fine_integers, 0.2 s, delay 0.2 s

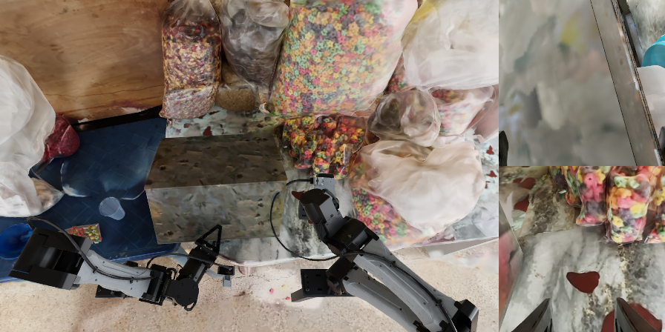R 229 -226 157, 77 0 -63, -2 -100 -3, 42. L 112 56 143, 89 -46 -9, 2 22 -98, 98. Camera -96 -22 943, 47 -2 -88, 0 -100 2
22863,-22568,15684,-28214,548,-13343,4176,11178,5593,14337,-7992,16772,-13535,9793

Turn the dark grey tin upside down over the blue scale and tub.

22041,-22393,14587,-28783,-474,-12524,4196,9603,6205,10737,-8863,16163,-14040,9781
